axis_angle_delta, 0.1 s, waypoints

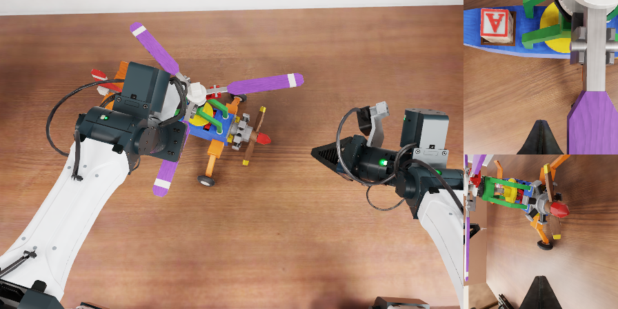R 301 -140 173, 42 76 -49, 0 -54 -84, 0. L 341 136 174, 38 -12 -92, -31 -95 0, 0. Camera 24 20 904, 36 0 -93, -3 -100 -1

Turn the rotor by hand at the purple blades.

right position: 0.0 0.0 0.0; rotation: -0.42 0.77 0.48 0.2
left position: -0.7 -0.6 3.0; rotation: -0.30 -0.80 -0.51 2.1
